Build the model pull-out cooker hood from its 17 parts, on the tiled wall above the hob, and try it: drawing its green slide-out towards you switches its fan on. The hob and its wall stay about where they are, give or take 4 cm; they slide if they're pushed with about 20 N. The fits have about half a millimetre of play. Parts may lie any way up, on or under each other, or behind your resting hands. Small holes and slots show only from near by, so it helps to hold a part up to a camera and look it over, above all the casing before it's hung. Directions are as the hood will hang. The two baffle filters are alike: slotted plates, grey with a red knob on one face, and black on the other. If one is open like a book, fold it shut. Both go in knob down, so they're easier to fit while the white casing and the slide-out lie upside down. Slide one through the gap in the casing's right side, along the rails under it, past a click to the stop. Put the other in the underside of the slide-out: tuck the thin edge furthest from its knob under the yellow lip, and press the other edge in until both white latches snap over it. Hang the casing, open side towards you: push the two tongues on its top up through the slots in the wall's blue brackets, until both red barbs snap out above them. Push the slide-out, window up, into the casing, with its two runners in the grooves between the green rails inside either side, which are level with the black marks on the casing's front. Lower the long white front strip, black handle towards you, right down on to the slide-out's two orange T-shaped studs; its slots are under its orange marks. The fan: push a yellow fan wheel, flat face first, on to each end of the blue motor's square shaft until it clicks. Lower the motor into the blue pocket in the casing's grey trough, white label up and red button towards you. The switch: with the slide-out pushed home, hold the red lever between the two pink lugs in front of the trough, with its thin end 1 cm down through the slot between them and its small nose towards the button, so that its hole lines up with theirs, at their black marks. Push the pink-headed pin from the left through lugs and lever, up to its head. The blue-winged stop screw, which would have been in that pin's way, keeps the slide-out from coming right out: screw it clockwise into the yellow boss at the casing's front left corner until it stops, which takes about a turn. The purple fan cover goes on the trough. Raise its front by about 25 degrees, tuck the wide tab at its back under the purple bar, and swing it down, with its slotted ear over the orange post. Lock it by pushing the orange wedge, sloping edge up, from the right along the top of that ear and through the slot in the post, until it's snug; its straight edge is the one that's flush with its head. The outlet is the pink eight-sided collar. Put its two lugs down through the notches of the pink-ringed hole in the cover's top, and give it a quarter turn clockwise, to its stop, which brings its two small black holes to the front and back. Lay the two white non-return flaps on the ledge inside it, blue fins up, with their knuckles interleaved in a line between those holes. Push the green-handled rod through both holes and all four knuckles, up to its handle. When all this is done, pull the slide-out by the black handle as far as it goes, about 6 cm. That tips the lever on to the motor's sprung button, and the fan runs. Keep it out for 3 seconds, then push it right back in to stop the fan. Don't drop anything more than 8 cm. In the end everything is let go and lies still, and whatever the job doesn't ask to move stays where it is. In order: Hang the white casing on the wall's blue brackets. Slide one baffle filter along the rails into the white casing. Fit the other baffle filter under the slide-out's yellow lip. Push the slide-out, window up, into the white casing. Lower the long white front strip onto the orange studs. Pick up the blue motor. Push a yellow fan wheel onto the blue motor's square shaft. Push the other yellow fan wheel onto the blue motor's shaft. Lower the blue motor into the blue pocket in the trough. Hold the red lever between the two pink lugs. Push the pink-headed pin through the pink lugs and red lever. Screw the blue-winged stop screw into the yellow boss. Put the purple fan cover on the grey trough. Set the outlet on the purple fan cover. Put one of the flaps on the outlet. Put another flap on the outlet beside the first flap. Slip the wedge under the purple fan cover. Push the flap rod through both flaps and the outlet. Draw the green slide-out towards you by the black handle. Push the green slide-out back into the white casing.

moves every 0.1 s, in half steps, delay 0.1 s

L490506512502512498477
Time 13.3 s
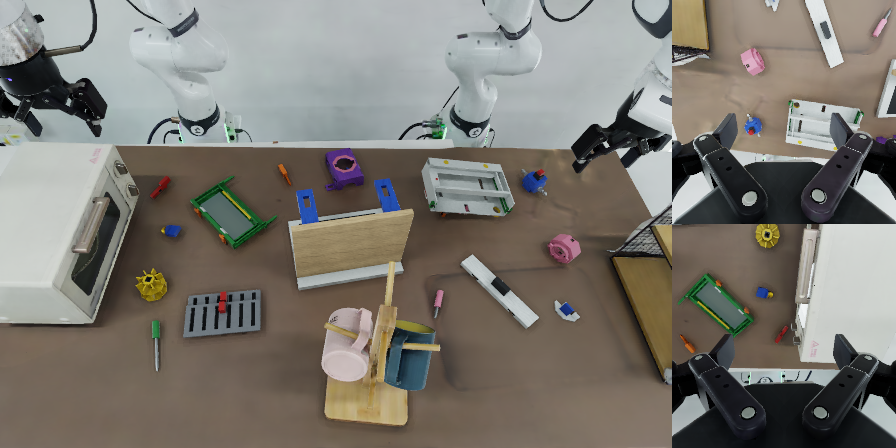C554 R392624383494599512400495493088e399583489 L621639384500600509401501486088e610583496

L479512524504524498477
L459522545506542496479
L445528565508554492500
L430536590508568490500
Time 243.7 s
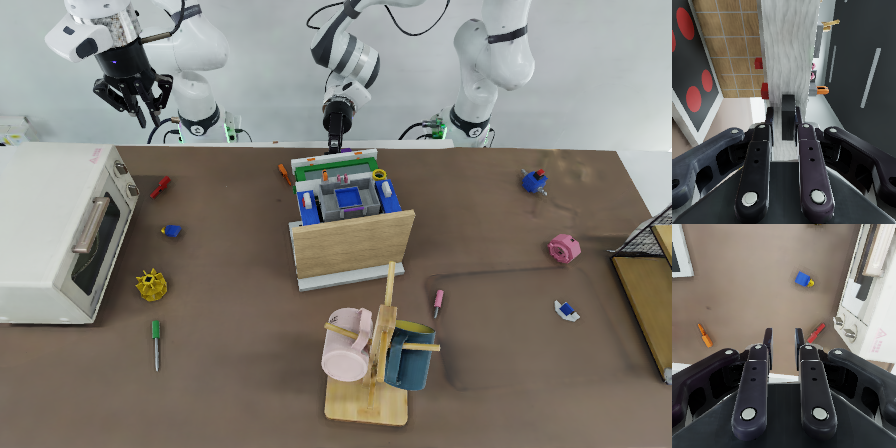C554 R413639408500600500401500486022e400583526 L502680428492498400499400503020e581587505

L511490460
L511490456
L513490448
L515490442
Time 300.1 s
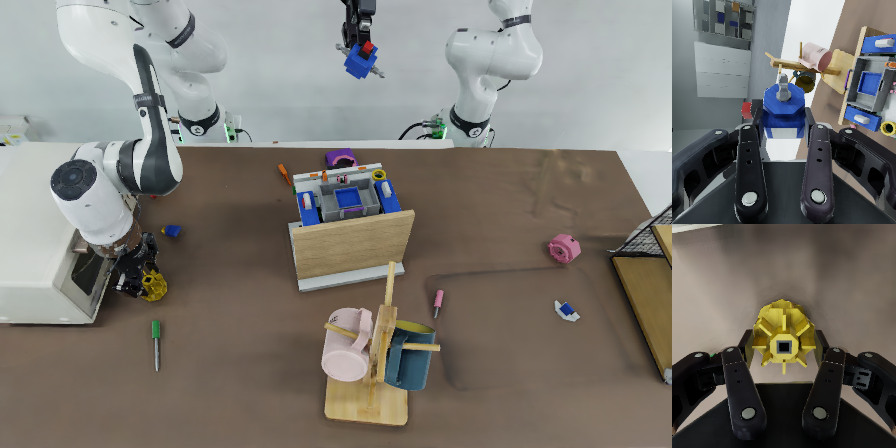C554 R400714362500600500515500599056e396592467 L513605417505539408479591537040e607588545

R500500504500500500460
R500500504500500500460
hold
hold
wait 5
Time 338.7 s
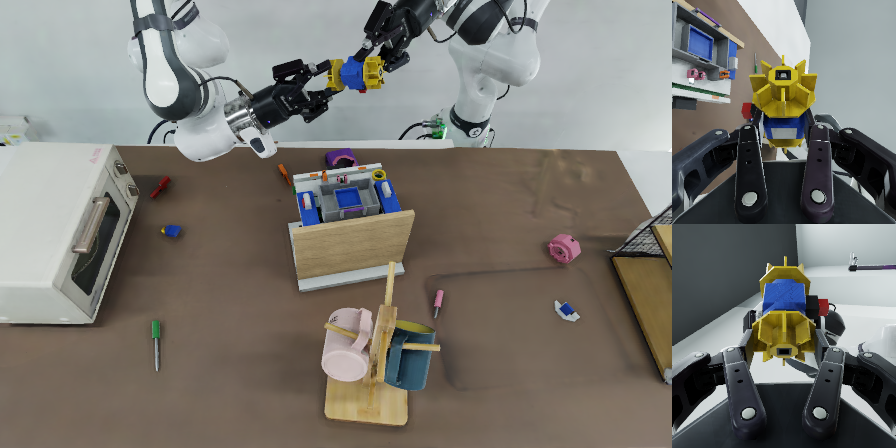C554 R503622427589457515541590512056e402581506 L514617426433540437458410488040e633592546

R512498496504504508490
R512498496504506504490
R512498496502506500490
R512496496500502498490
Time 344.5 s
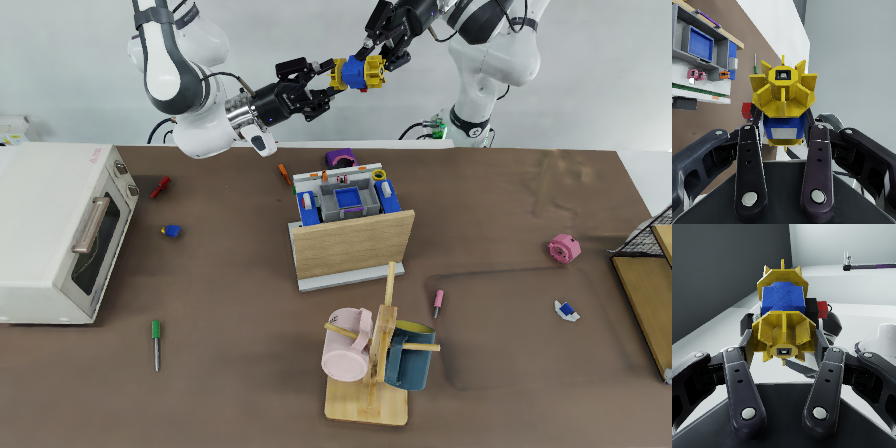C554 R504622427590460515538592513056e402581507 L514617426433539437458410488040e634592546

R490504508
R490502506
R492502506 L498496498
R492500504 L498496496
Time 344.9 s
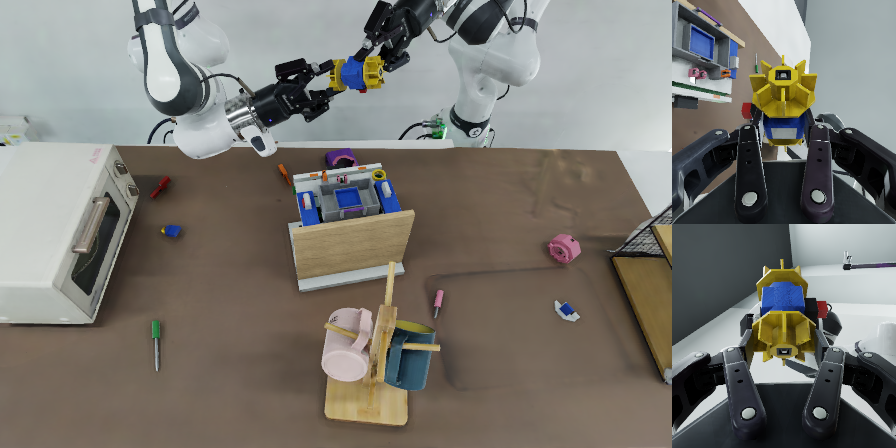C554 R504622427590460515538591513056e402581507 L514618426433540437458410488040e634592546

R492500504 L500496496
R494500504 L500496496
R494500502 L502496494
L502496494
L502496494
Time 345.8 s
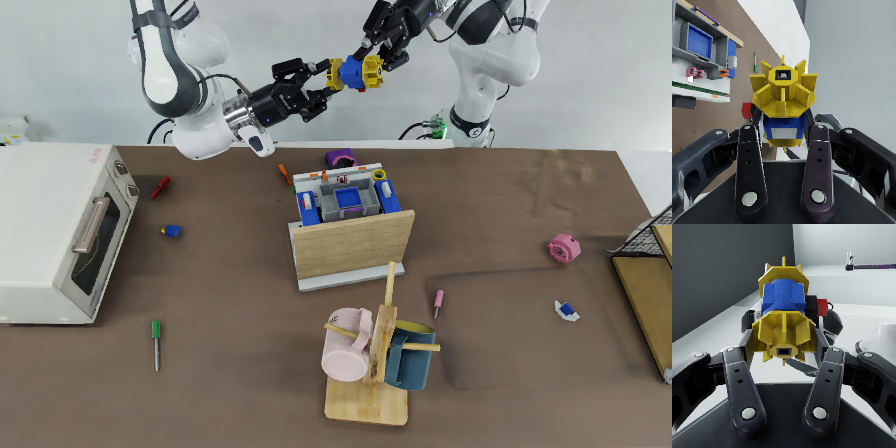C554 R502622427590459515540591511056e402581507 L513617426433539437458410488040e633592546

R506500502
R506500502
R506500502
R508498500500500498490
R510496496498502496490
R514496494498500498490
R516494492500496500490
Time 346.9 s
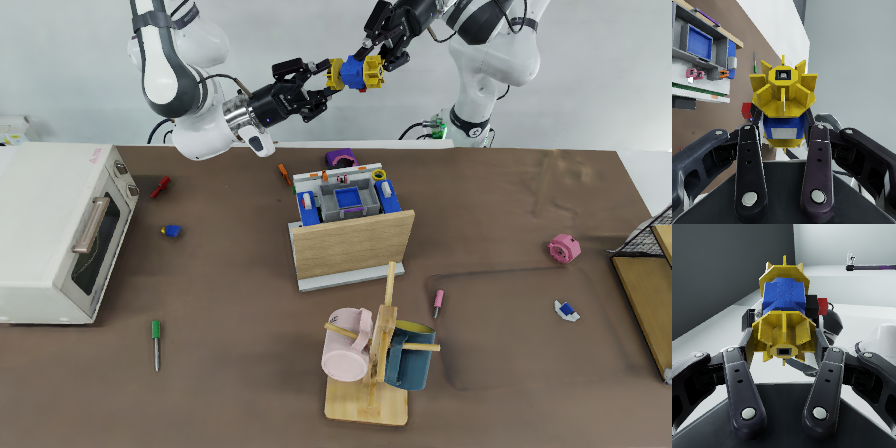C554 R502622427590459516540591510056e402581507 L514617426433539437458410488040e634592546

R528490487506506502490
R530490487506506498490
R530488487504504496490
R530488487502500494490
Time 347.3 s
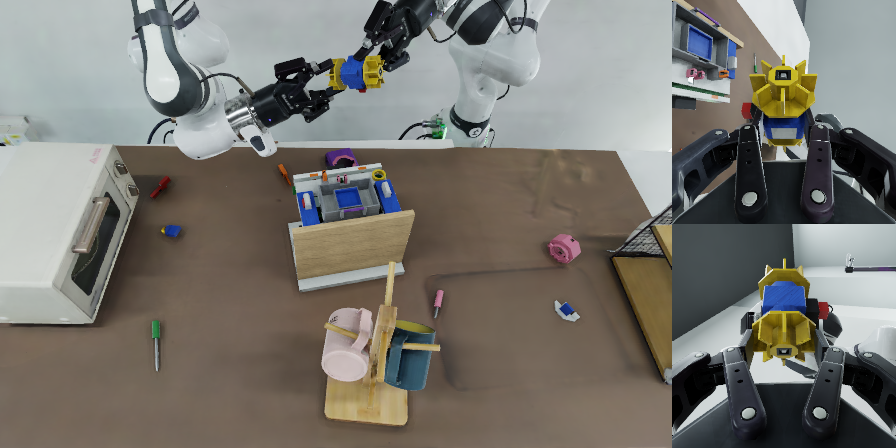C554 R504621427590459515540591510056e402581506 L514617426433539437458410488040e633592546

R530490487502498498490
R530490487502494500490
R528490489502498500490
R526490491504500500490 L496500504
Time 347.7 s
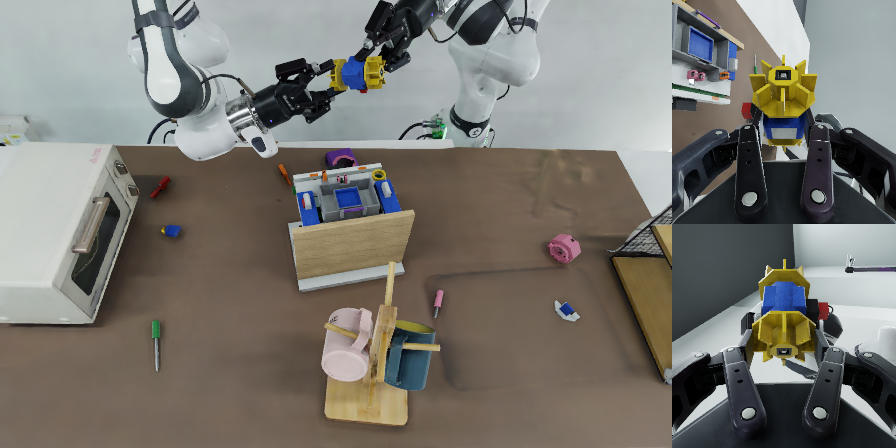C554 R504621426590459515540591510056e402581506 L514617425433539437458410488040e633592546

R518492496 L496500506
R510496500 L496500506
R502498504 L496500506
R494502506 L496500506
R490502508 L496500504
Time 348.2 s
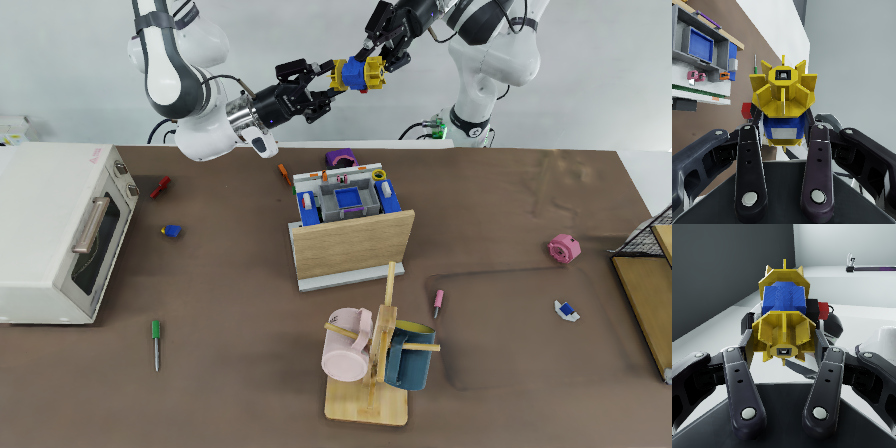C554 R504622426589458515541591511056e403581505 L514617426433539437458410488040e633592546

R488504506
R492504504
R494502502
R494500502 L504498498
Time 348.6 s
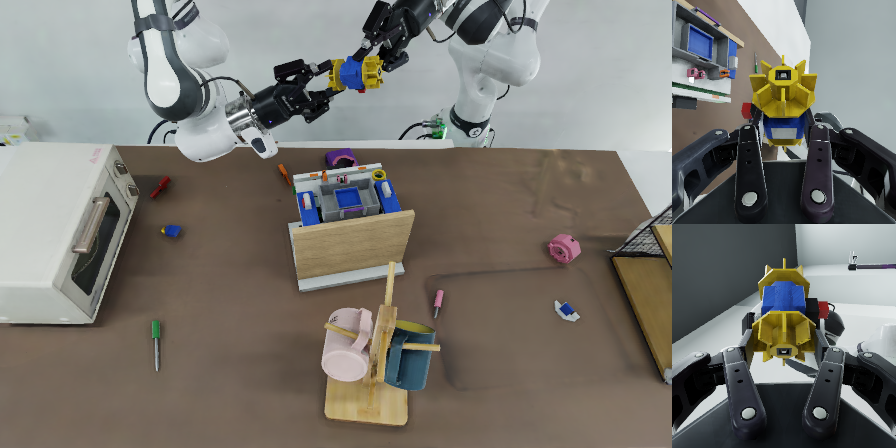C554 R503622427589457515541590512056e402581505 L513618426433540437457410489040e633592546

R494500502 L504496498
R494500502 L504496498
R494500502 L504496498
R496500500 L504496496
L506498496
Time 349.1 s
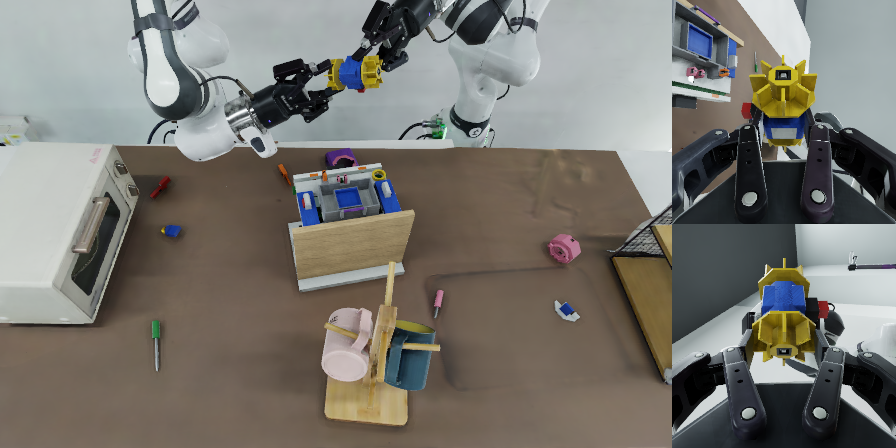C554 R503622428589458515541590512056e402581506 L513618427433540437458410489040e633592546

L506498494
L506498496
L504498496
hold
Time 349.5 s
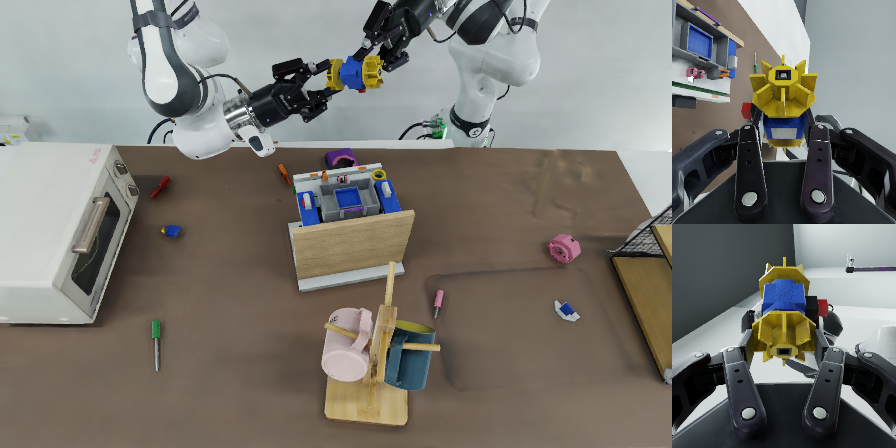C554 R502622427590459514540591511056e402581507 L513618426433540437458410488040e633592545

hold
hold
hold
R506498498500500498490
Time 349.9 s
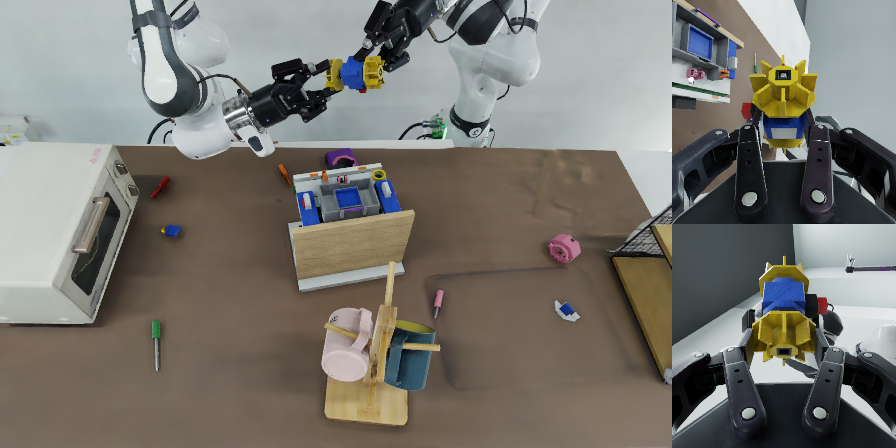C554 R502622427590459514540591512056e402581507 L514617426433539437458410488040e633592545

R508498496498502496490
R512496496498498498490
R516494494498496498490
R518494492500496502490
R522492493500496506490
R524492491502500504490
R526492491502504504490
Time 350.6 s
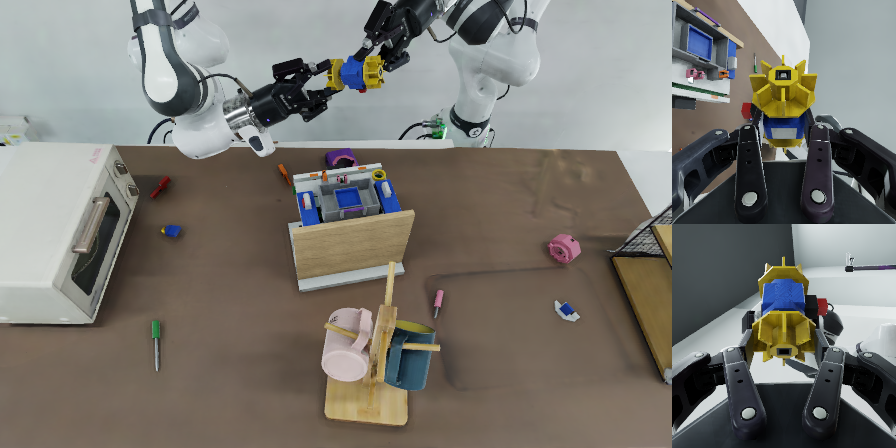C554 R503622427590460514539591513056e402581507 L514617426433539437458410488040e633592545

R524492491500506500490
R524492491500506494490
R526492491498502492490
R530490489498500490490
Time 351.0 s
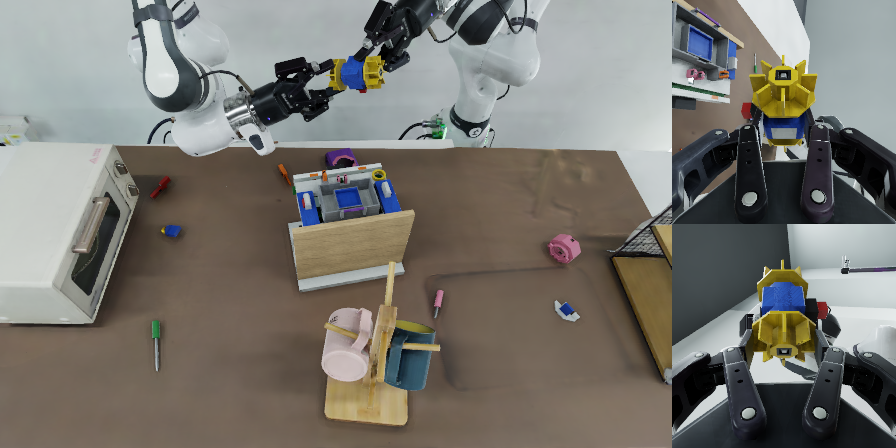C554 R504621426591461514538592512056e402581508 L514617426433539437458410488040e633592545

R530490489498496492490
R530490491496494494490
R528490491498496494490
R528492491500500494490 L498502504
R520496496 L498504506
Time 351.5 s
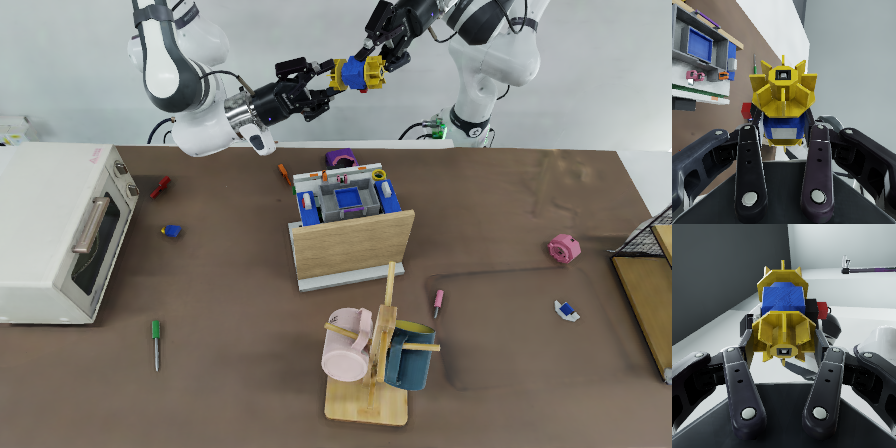C554 R504621426591461514538592512056e402581508 L514617425433539437459410488040e633592546

R512498498 L498504506
R504502502 L496504506
R496504506 L498504506
R492504508 L498502504
R490504506
R492502504
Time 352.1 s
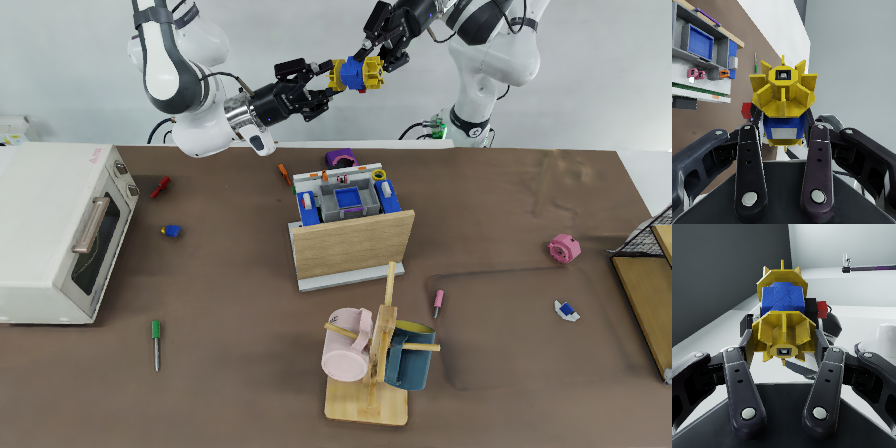C554 R503622427591460514538592513056e402581508 L513618426433540437458410488040e633592546

R494500502 L502496498
R494500500 L504496496
R494500500 L504496496
R494500500 L504496496
R494500500 L504496496
R496500500 L504496496
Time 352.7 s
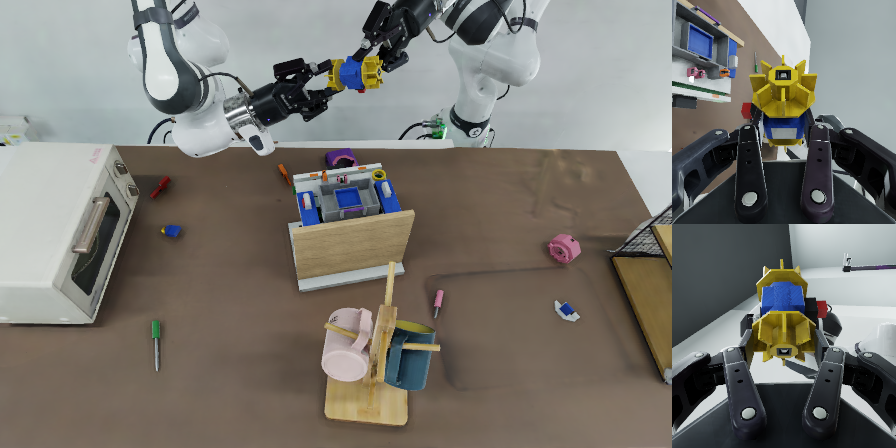C554 R503622427591460514538591513056e402581508 L513618426433540437458410489040e633592546

L504496496
L504498496
L504498496
L504500498
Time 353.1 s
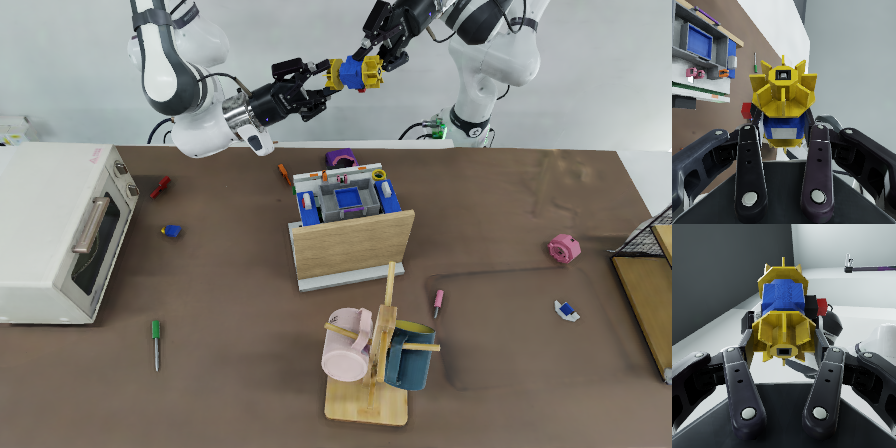C554 R502622427590459514540591512056e402581508 L513617426433539437458410488040e633592546

R504500498
R504500498
R504500498
R508498496 L498502502
R512496494 L494502502
R516494494 L492504504
R520492492 L488504506
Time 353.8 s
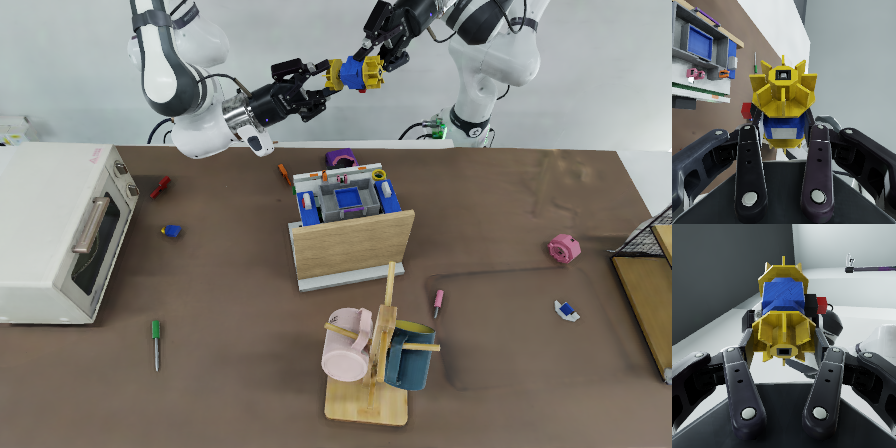C554 R502622427590459514540591512056e402581508 L513617426433539437458410488040e633592546

R524490491 L486506506
R528490489 L482506508
R526490489 L482508508
R524490491 L482508508
R522492491 L484508508
R520494490 L484508506
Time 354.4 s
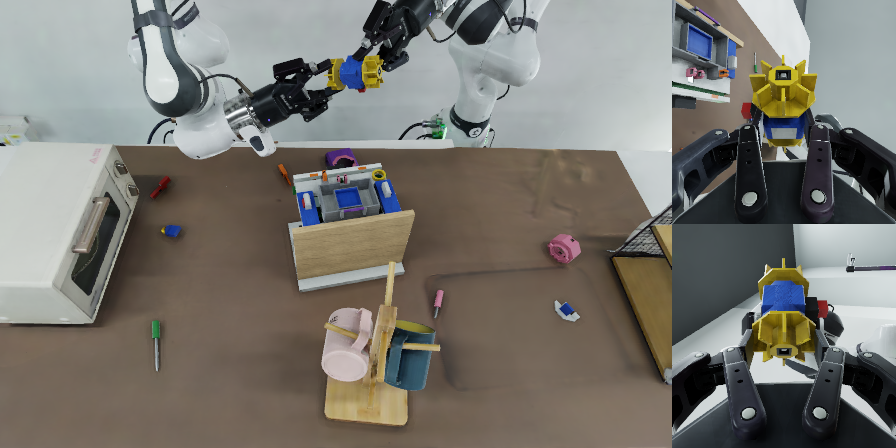C554 R503622427590458514540591512056e402581507 L513617426433539437458410488040e633592546

R518494490 L486506506
R518494490 L486508504
R518496492 L486508506
R516496494 L484510508
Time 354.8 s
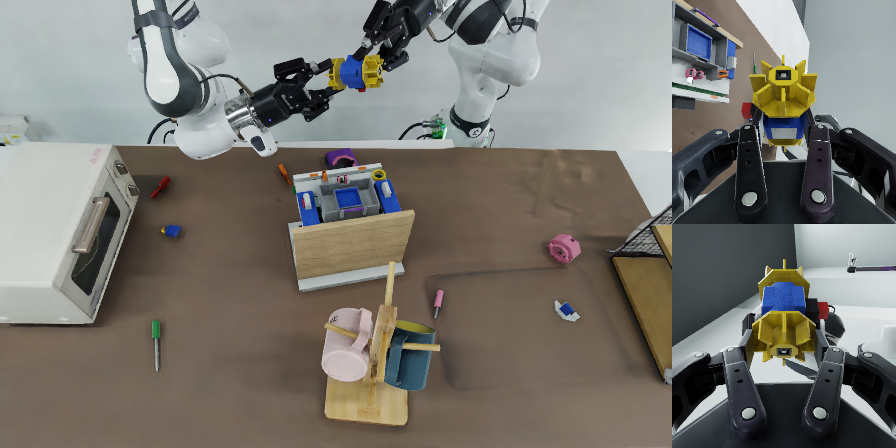C554 R503621427590458514541591512056e402581507 L513617426433539437458410488040e633592546

R516498494 L484510508
R516498496 L482510508
R516498496 L482510508
R516498496 L482510510
R516498496 L482510510
R516498496 L482510510
R516498496 L482510510
R516498496 L482510510
R516498496 L482510510
R516498496 L482510510
R512498498 L488508506
R508500498 L492504504
R504500500 L498502500
R500502502500500500490 L502500496500500500490
R496502502
R494504504
R494504504
R494504504
R494504504
R494504504
R494504504
R494504504
R494504504
R494504504
R494504504
R494502504
R494502504
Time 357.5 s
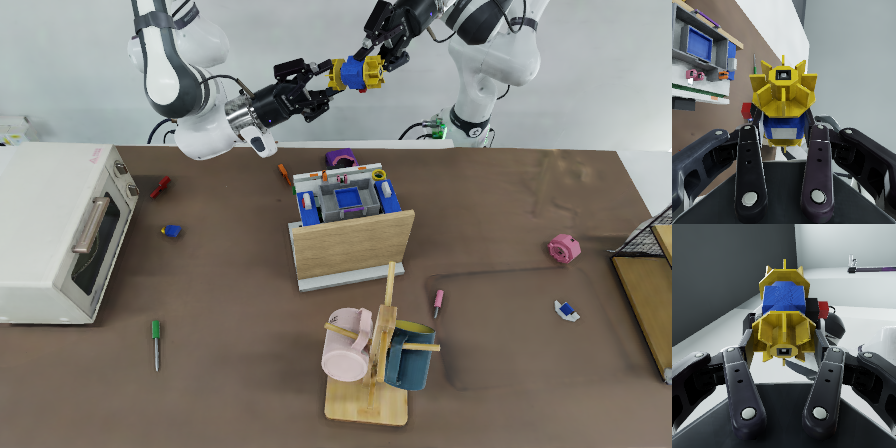C554 R503621427590458514541590512056e402581506 L514617426433539436459410488040e633592546

R496502504
R498500504
hold
R500498504
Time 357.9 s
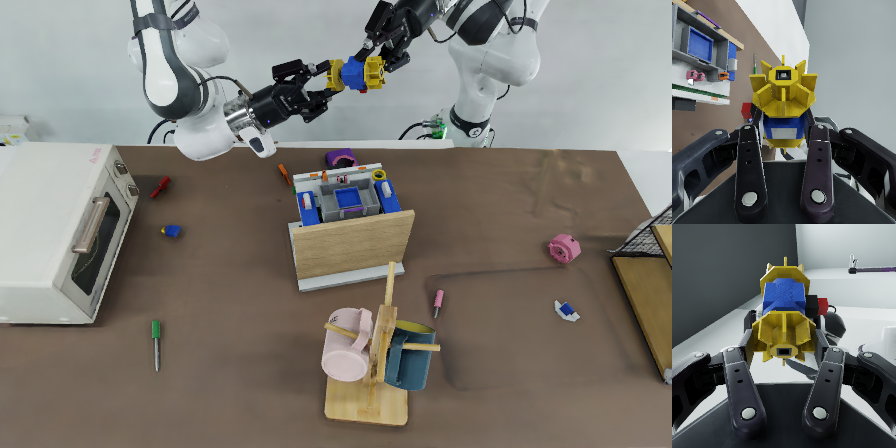C554 R502622427589457514541590512056e402581506 L514617425433539436459410488040e633592546

R502498504
R502498504
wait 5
R504498502
R506496500
R510496498
R512496496498498504490
R514496496
R518494494
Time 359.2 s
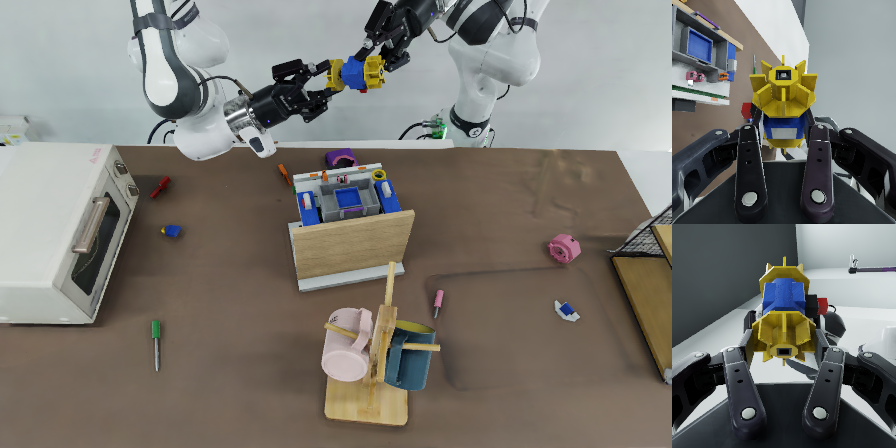C554 R502622427589457514541590512056e402581506 L514617425433539436458410488040e633592546

R520496492
R522496493
R522498493
R520498492 L498504502
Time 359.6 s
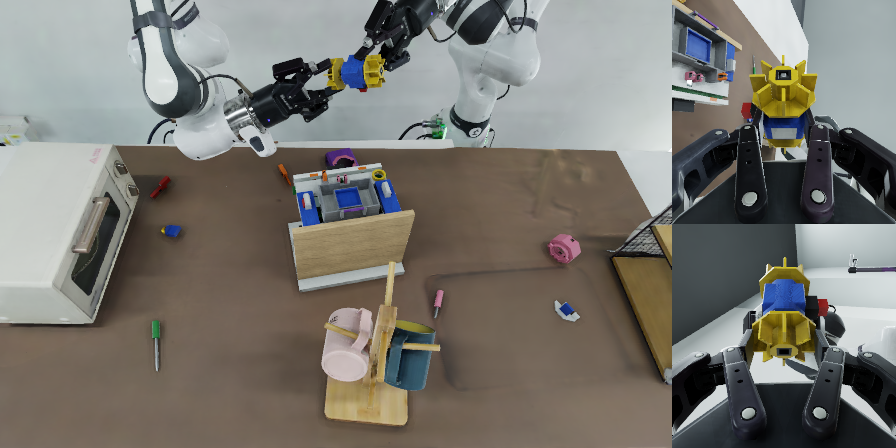C554 R503621426589458514541591511056e402581506 L514617425433539436459410489040e633592546

R520498494 L498504502
R518500494 L500504500
R518500492
R516500492 L500504500
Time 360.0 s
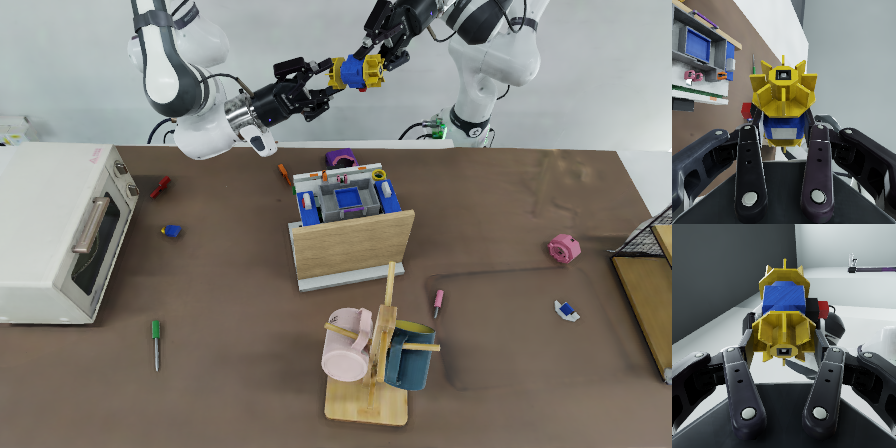C554 R503621426590458515541591511056e402581506 L514617426433539436459410489040e633592546

R516502494
R514502494
R514502494
R514502494
R514502494
R514502494
R514502494
R514502494
R514502494
R514502494
R514502494
R510502496
R508502496
R506502498
R504502500
R500502500
R498502502
R496502502
R494502504
R494502504
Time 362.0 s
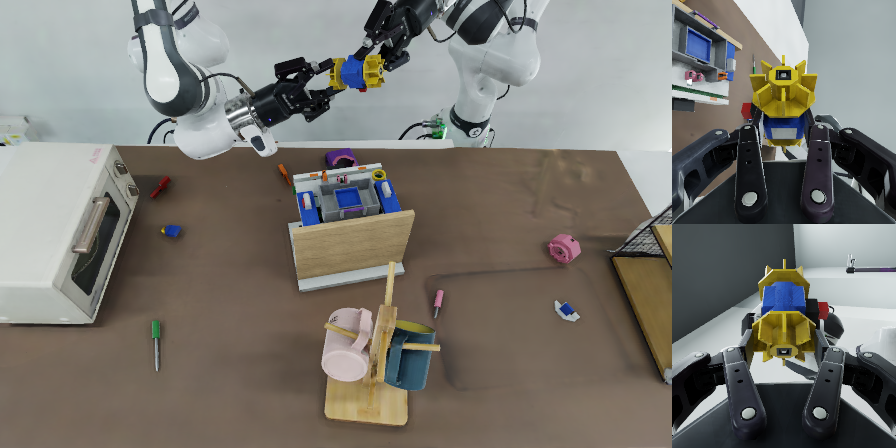C554 R504621426590459515540591511056e402581506 L514617425433539436459410489040e633592546

R494502502
R494500502
R494500502
R494500502
R494498502
R494498502
R494498500
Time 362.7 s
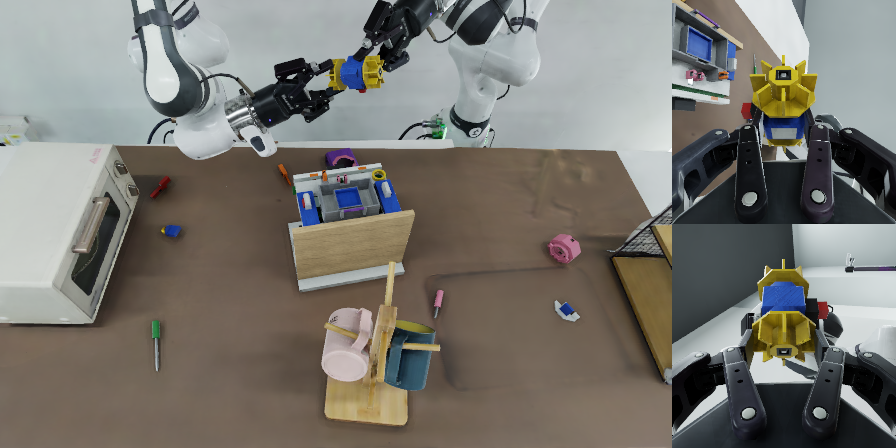C554 R503621427590459515540591511056e402581507 L513617426433539436458410489040e633592546

R496496500
R496496500 L502498496
R496496500 L502498496
R496496498 L504498496
